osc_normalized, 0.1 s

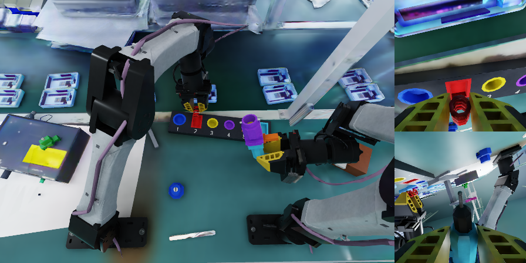R 169 -158 127, 7 94 -32, -94 17 30, 26. L 345 -4 52, -32 -11 -94, -14 -98 16, 19. Camera 22 2 590, 41 -1 -91, -2 -100 0

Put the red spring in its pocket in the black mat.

[0.000, 0.000, 0.000, 0.000, 0.000, 0.000, 0.89, -0.003, 0.003, 0.001, 0.000, 0.000, 0.000, 1.00]
